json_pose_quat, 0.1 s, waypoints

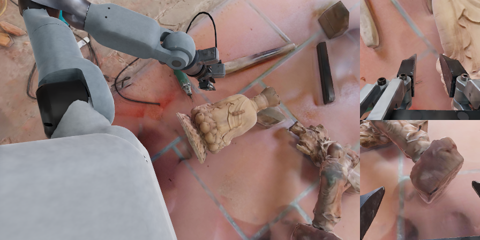R 418 -331 236, 79 21 -58, 26 -97 1, 101. L 374 322 252, 42 -15 -90, -33 -94 0, 28. Camera 127 14 1195, 9 23 -97, 94 -34 0
{"right": {"position": [0.418, -0.331, 0.236], "rotation": [0.057, -0.882, -0.119, -0.453], "gripper": 0.101}, "left": {"position": [0.374, 0.322, 0.252], "rotation": [0.040, 0.960, -0.163, 0.224], "gripper": 0.028}}

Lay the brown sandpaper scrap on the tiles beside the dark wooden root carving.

{"left": {"position": [0.383, 0.276, 0.257], "rotation": [0.020, 0.969, -0.102, 0.225]}}
